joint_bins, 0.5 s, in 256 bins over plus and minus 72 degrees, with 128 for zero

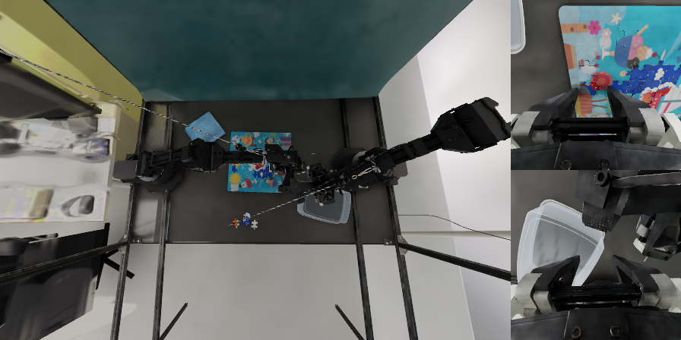R joints 22 -14 44 -1 61 6, -83 -237 104, 2 -1 -100, 96 28 1, 51. L joints -1 60 -55 1 86 92, 1 -130 20, 0 1 -100, 3 100 1, 46. Camera -156 -10 807, 20 2 -98, 0 -100 -2

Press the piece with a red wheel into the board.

128 128 128 128 128 128 211 128 127 128 128 126 128 192
